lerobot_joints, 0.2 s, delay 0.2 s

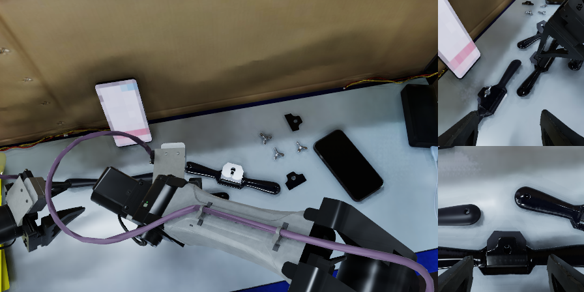R joints 53 126 91 -42 27 58, 340 89 60, 49 -12 -86, -16 -99 4, 58. L joints 33 118 73 -64 63 110, 344 272 110, 35 -83 -44, -92 -40 1, 49. Camera 112 50 739, 41 -8 -91, -19 -98 0
{"right_j1.pos": 52.6, "right_j2.pos": 125.6, "right_j3.pos": 90.8, "right_j4.pos": -42.2, "right_j5.pos": 27.4, "right_j6.pos": 57.9, "right_grip.pos": 65, "left_j1.pos": 32.7, "left_j2.pos": 118.4, "left_j3.pos": 73.3, "left_j4.pos": -63.5, "left_j5.pos": 62.6, "left_j6.pos": 110.2, "left_grip.pos": 55}

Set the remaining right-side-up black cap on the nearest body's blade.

{"right_j1.pos": 52.2, "right_j2.pos": 122.2, "right_j3.pos": 88.7, "right_j4.pos": -41.6, "right_j5.pos": 27.4, "right_j6.pos": 57.4, "right_grip.pos": 65, "left_j1.pos": 32.7, "left_j2.pos": 118.4, "left_j3.pos": 73.3, "left_j4.pos": -63.5, "left_j5.pos": 62.6, "left_j6.pos": 110.2, "left_grip.pos": 55}
